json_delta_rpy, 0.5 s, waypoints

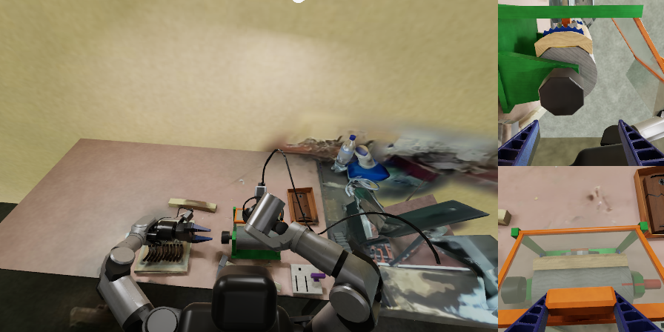R 394 -76 302, 59 -1 -80, -1 -100 0, 56. L 405 137 126, -1 -100 0, 0 0 100, 76. Camera -91 -22 1077, 70 -1 -71, 2 -100 3

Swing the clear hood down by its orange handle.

{"right": {"position": {"x": -30.0, "y": 0.9, "z": -39.3}, "rotation": {"roll": -0.1, "pitch": 7.1, "yaw": 0.3}, "grip": 0.35}, "left": {"position": {"x": 0.1, "y": 0.3, "z": -0.4}, "rotation": {"roll": 0.3, "pitch": 0.1, "yaw": 0.1}}}
